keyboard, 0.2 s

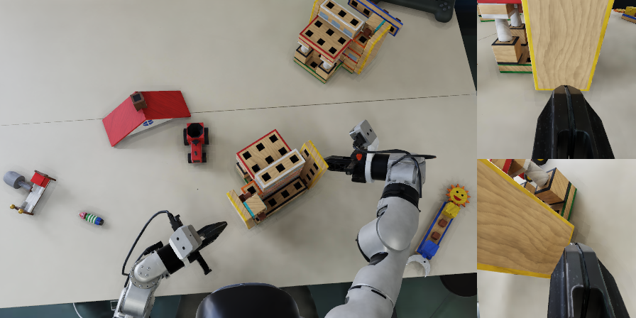R 181 899 289, -86 46 23, 49 63 60, 0. L -33 897 154, 82 16 55, 56 -1 -83, 0. Camera 950, 0 95 31, 100 0 0

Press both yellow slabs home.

R> a9 r2 s5 q1 L> d9 r1 w5
